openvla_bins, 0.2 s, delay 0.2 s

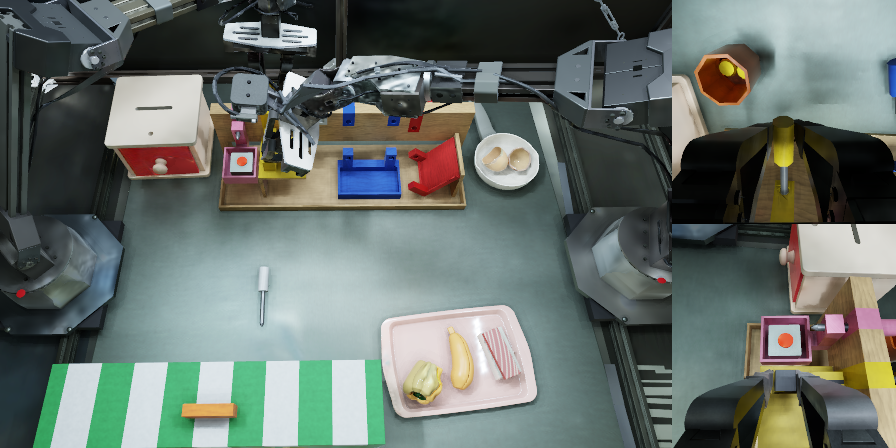R -109 -117 784, -60 28 75, 0 -94 35, 17. L -115 -247 880, -7 55 83, 100 3 7, 14. Camera 770, 1 -44 -90

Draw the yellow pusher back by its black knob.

128 128 128 128 128 128 0 128 128 128 128 128 128 0
